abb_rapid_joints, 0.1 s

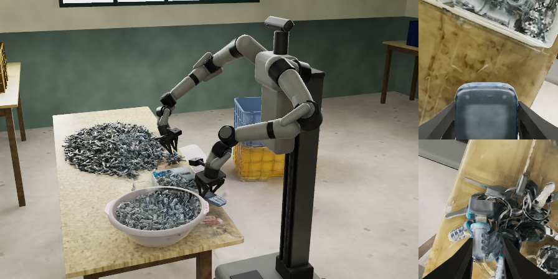R joints -37 60 -54 -85 -7 -12 -72, 373 -280 50, -27 26 -93, 92 34 -18, 24. L joints -17 66 -40 -124 5 48 -44, 381 207 61, 9 -26 -96, -93 -36 1, 48. Camera 919 1699 856, -32 -88 -34, -94 34 0
T_ROB_R: MoveAbsJ [-36.8,59.9,-53.9,-84.6,-7.5,-12.0,-72.2], vmax, fine, tool0;
T_ROB_R: g_MoveTo 24.5;
T_ROB_L: MoveAbsJ [-17.4,65.7,-39.6,-123.6,5.4,48.3,-44.1], vmax, fine, tool0;
T_ROB_L: g_MoveTo 47.5;

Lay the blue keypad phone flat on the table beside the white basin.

T_ROB_R: MoveAbsJ [-36.0,59.4,-53.8,-83.8,-8.8,-12.5,-71.7], vmax, fine, tool0;
T_ROB_R: g_MoveTo 0.0;
T_ROB_L: MoveAbsJ [-17.7,60.9,-41.7,-117.4,0.0,45.8,-45.4], vmax, fine, tool0;
T_ROB_L: g_MoveTo 36.1;
